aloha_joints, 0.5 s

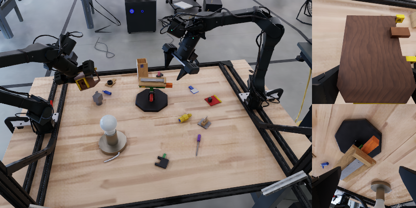R joints -20 95 80 -53 -11 131, 108 -93 174, -2 42 -91, -86 -46 -19, 79. L joints 51 53 36 -39 2 -37, 184 300 125, 40 -38 -83, -15 -93 35, 72. Camera -659 95 726, 72 -11 -69, -15 -99 0
[0.882, 0.925, 0.631, -0.687, 0.039, -0.639, 0.90, -0.355, 1.655, 1.399, -0.924, -0.184, 2.279, 0.99]

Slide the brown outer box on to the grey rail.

[0.943, 0.941, 0.690, -0.734, 0.246, -0.616, 0.39, -0.365, 1.646, 1.398, -0.896, -0.216, 2.100, 1.00]
